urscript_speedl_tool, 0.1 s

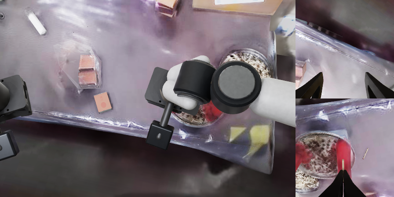R 56 597 218, 6 99 16, -94 0 34, 1. L -266 568 177, 0 100 0, -95 0 -32, 51. Camera 739, 0 94 35, 100 0 0

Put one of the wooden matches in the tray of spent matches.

speedl(in_tool([-0.116, -0.083, -0.033, -0.04, -0.05, -0.14]), a=5) # right
rq_move(255) # right
speedl(in_tool([0.000, 0.000, 0.000, 0.00, 0.00, 0.00]), a=5) # left
rq_move(110) # left
